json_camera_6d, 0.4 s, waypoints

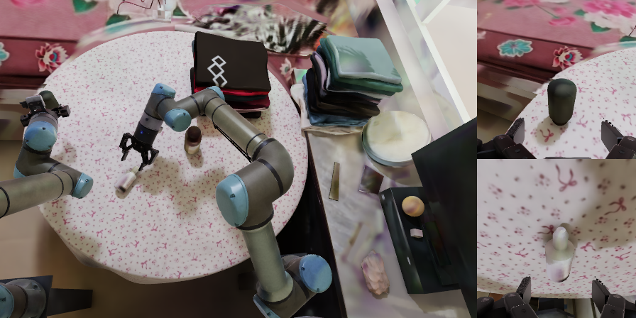R -401 20 1091, -48 82 31, 86 51 -3, 71. L -705 -180 1067, -46 -40 79, 88 -31 35, 87. Camera 1128, 21 -41 -89
{"right": {"position": [-0.401, 0.020, 1.091], "rotation": [0.184, -0.248, 0.951, 0.859, 0.510, -0.033], "gripper": 0.071}, "left": {"position": [-0.705, -0.180, 1.067], "rotation": [-0.108, -0.864, -0.492, 0.881, -0.313, 0.355], "gripper": 0.087}}

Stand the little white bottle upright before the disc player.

{"right": {"position": [-0.428, 0.067, 1.139], "rotation": [0.183, -0.250, 0.951, 0.861, 0.507, -0.032], "gripper": 0.072}, "left": {"position": [-0.705, -0.180, 1.067], "rotation": [-0.108, -0.863, -0.493, 0.881, -0.313, 0.355], "gripper": 0.088}}
